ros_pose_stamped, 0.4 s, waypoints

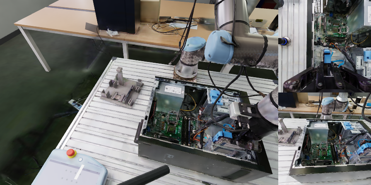R 554 136 210, -6 -3 -100, -100 1 6, 27. Camera 830 -130 674, -64 -16 -75, -24 97 0
pose: {position: {x: 0.5535, y: 0.1357, z: 0.2103}, orientation: {x: 0.704, y: -0.709, z: -0.012, w: 0.033}}
gripper: {position: 0.0269}

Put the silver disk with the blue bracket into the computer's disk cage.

pose: {position: {x: 0.5535, y: 0.1357, z: 0.2049}, orientation: {x: 0.704, y: -0.709, z: -0.013, w: 0.033}}
gripper: {position: 0.0005}
